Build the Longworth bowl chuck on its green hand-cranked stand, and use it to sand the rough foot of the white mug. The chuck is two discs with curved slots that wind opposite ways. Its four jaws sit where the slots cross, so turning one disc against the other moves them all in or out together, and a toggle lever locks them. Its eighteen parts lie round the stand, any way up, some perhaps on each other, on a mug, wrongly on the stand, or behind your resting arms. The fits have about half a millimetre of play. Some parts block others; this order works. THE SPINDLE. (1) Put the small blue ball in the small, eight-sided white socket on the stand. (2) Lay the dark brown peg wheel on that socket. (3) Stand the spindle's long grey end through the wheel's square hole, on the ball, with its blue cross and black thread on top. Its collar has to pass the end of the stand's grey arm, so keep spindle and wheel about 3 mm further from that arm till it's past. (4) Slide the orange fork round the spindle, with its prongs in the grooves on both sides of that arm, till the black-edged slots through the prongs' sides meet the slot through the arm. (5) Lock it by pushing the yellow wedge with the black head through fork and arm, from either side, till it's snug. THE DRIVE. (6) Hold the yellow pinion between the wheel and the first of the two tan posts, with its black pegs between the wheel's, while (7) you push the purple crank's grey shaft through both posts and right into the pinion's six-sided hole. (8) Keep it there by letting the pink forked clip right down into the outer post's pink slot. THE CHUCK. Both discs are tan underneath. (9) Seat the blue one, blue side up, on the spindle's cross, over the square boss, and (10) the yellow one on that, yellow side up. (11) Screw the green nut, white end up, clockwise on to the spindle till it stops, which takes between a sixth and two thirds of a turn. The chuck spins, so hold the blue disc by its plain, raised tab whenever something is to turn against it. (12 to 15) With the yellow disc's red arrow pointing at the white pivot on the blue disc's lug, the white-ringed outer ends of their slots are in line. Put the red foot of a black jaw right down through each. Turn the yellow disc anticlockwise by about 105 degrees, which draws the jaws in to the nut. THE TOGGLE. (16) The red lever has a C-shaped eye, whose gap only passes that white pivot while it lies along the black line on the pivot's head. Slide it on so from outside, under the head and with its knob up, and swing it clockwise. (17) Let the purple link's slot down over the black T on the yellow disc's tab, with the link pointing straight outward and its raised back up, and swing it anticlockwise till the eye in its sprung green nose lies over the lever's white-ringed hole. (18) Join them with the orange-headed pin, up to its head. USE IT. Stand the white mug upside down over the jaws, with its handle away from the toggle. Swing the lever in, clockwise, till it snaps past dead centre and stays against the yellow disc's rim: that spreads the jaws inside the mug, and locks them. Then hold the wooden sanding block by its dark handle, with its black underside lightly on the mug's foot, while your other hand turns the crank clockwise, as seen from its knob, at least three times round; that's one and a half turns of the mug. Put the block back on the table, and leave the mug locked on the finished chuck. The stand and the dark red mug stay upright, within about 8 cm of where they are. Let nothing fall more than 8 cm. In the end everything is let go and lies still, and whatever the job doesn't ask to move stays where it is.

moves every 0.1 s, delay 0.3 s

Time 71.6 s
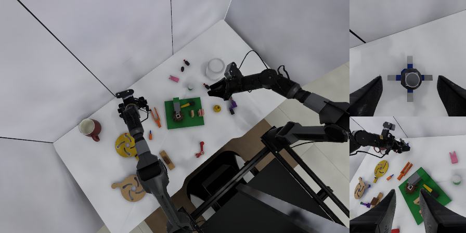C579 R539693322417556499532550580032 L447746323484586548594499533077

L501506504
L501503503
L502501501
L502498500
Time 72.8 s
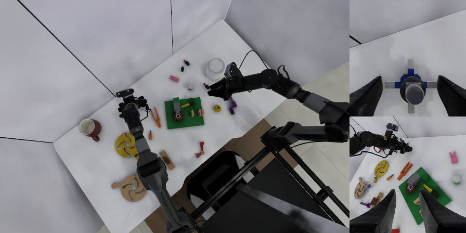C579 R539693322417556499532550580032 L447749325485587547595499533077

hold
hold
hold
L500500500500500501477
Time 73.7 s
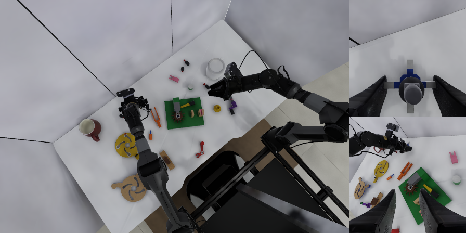C579 R539693322417556499532550580032 L448749325485587547595499532064

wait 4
R499500498495502501500 L499496500
R497500497491503501500 L499492500
R494501494481507500540 L500484500
R492502491472510500540 L501476500
R489501488465512499529 L506471500501499497490
R488501487462513499510 L511470500503498495490
R487500485461513498500 L522473498503497490490
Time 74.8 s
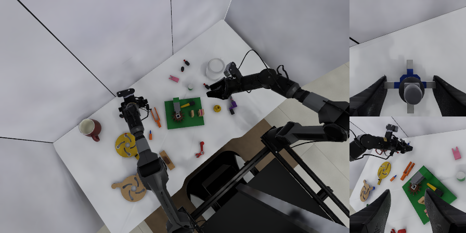C579 R538694321417555496538562569067 L448747324486588546595499531064

R487500484461512497500 L533477496503497485490
R488500484461512496500 L548477492503496479490
R488500484461512495500 L559474489503496474490
R488500484460512494500 L566468486504495471490
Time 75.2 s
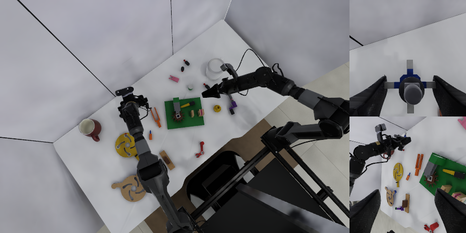C579 R534695318416553487548583530076 L452739324491587548594492533064

R488499484460511493500 L569464484504494469490
R489499483461511492500 L568461481504493469490
R489499483461511491500 L567460478503493468490
R490499483461511490500 L566459475503492468490
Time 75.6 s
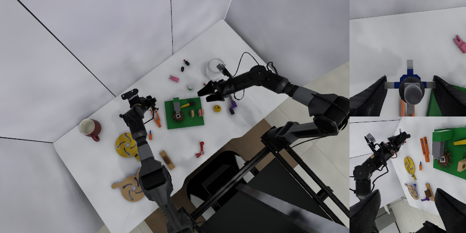C579 R531695314417551477554583485076 L471730319512585551586465538064

R490499483461510490500 L565458473503492468490
R490498483461510489500 L563457471502492467490
R490498483461509488500 L561456470502491467490
R491497483461509487500 L556457468502491467490
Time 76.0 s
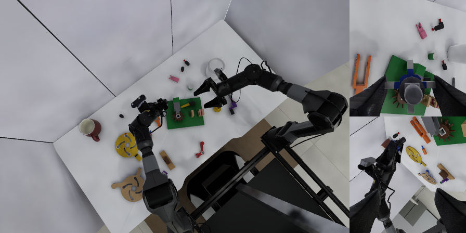C579 R528695309418548468557562446076 L491718311534576556565438544064

R492497483461509486500 L553458467502491468490
R492497484463508486500 L540467474501493474490
R492497484464507486500 L529474481501495480490
R493497485468506487500 L517484490501498488490
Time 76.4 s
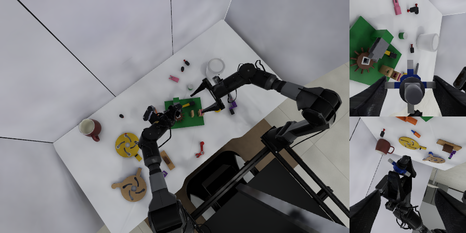C579 R525695305420543459555525420076 L508705300550560563535420549064

R494498486471505488500 L510491495500500493490
R495498487475504489500 L507494498500501496490
R496498488477503490500 L507495499500501497490
R497497490482502492500 L506495499
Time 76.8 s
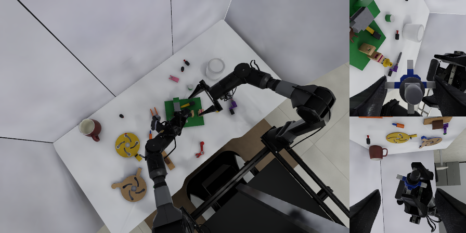C579 R523694302422539452548488413076 L513699296554552566520415549064

R498497491487501494500 L506495499
R499498493492500497500 L505496499
R499499493495499498500 L503498499
R499499494497498499500 L502499499
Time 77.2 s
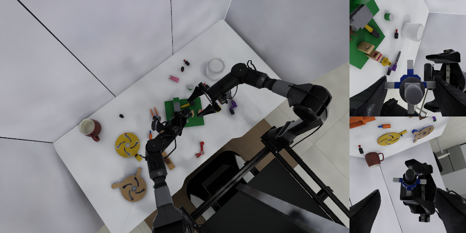C579 R522694300423536448541466415076 L514699296555551566519415550064

R499499494
R500499494
R500499495
R500500497
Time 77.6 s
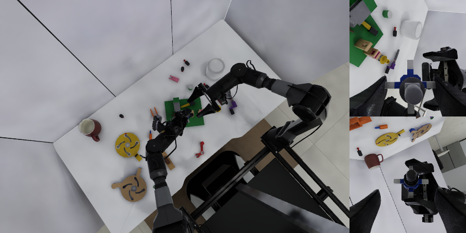C579 R521694300423536447541463416076 L515698296556550566518415549064

hold
hold
hold
hold
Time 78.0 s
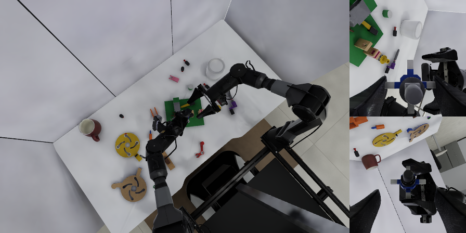C579 R521693299424535445542462417076 L515698295556550566518415549064

R496501498
R492502495499501501500
R487504492
R484505492
R485507494
R487506496
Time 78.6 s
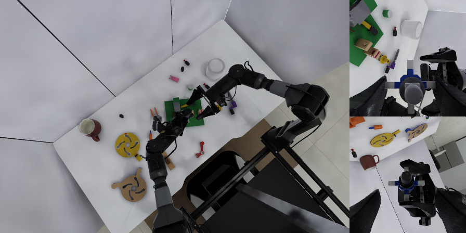C579 R520694296424534444543461418076 L515698295556550566518415549064

R489505498
R490504499
R491503499
R492502500
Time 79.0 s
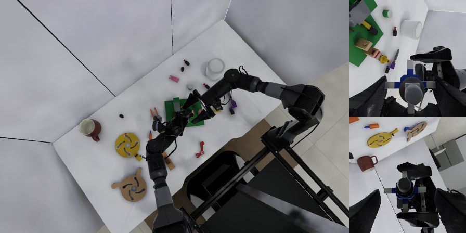C579 R516696293425534444542460419076 L515698295556550566518415549064

R492503500
R492503500
R494502501
R496501502
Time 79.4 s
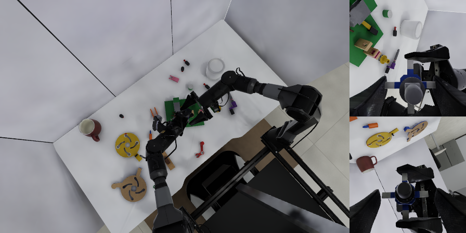C579 R514696292424534444542460419076 L515698295556550566518415549063

R497501503
R497501503
R498501504
R498500503
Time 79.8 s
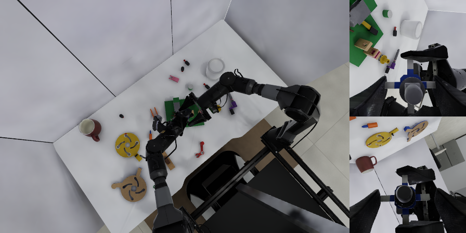C579 R513697291424534444542460419076 L515698295556550566518415549063

R499500502
hold
hold
hold
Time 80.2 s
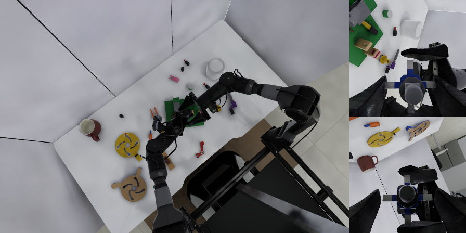C579 R512697292424535446541461418076 L515698295556550566518415549063

R500500500499500500477
R500500500499500500477
R500500500500500500488
R500500500500500500491
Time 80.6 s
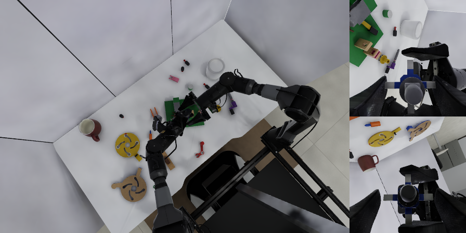C579 R512697292423534446541462417066 L515698295556550566518415549063

R500500500500500500491
R500500500500500500491
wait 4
L500500500500500500514
L500500501500500500510
L500500501500500500506
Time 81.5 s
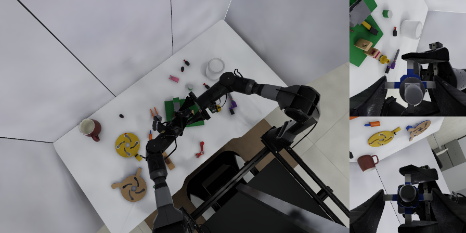C579 R512697292423534446541461418064 L515698295556550566518415549064

hold
hold
hold
hold
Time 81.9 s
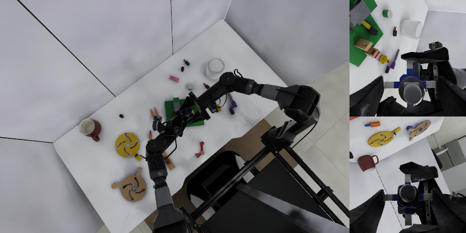C579 R512697292424534446541461418064 L515698295556550566518415549073

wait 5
L498499498
L496497495
L490493489
L485489483
L480487478
R501500499 L480486475
R502498496503497500490 L481489476499500502500
R503495493505495500490 L482493477499499503500
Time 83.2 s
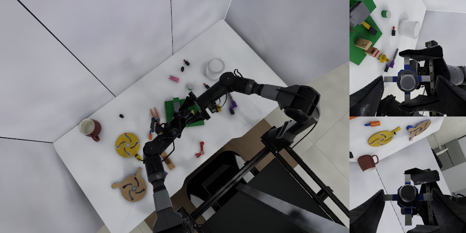C579 R512697292423534446541461418064 L512694292556549567518414548073

R506491487510491501490 L480501482500497506500
R509487480515487502490 L479507485502495508500
R514489475521483500490 L471515485504493515500
R517493472525479498490 L463520485506490520500
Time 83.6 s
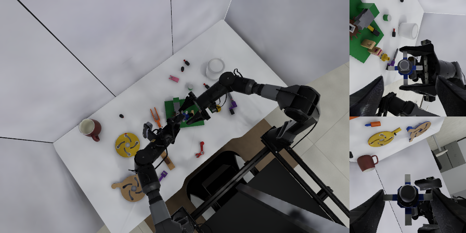C579 R512697291425537445544465417064 L506689286554550568519414547073

R521507475529477494490 L454524482506488526500
R522520480531477491490 L449526478505487530500
R523530489533478488490 L458521480503489525500
R522535497534480487490 L467516483502492520500
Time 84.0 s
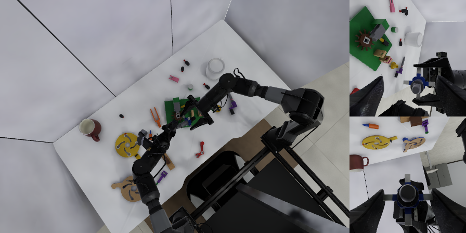C579 R516695284437551442561486422064 L497694281541554574531416544073

R520536507535481487490 L480510489501495511500
R517537513536482487490 L489506494500497506500
R513534520536482488490 L494503497500498503500
R509531525537483489490 L495503497
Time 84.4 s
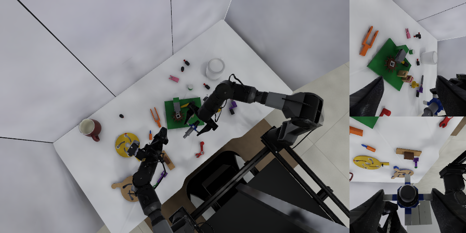C579 R522705281458578453577503437064 L486699275521558579546423545073

R504525530538483491490 L495503497
R499520532538483492490 L496503497
R494513534539483494490 L496502498
R489508534539483495490 L498501499
